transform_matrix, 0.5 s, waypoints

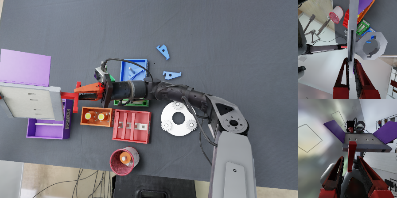R 367 64 264, -17 77 61, -48 48 -74, 29. L 362 231 354, -9 -80 -59, 88 22 -43, 12. Camera 297 -210 676, 13 19 -97, 1 -98 -19
right matrix: 0.862 -0.477 -0.173 0.367 0.421 0.480 0.770 0.064 -0.284 -0.736 0.614 0.264; gripper: 0.029
left matrix: -0.474 0.876 -0.086 0.362 0.553 0.221 -0.804 0.231 -0.685 -0.429 -0.589 0.354; gripper: 0.012

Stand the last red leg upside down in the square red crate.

right matrix: 0.859 -0.477 -0.188 0.365 0.434 0.480 0.763 0.069 -0.273 -0.737 0.619 0.270; gripper: 0.000
left matrix: -0.472 0.877 -0.087 0.362 0.554 0.219 -0.803 0.232 -0.686 -0.428 -0.589 0.354; gripper: 0.000
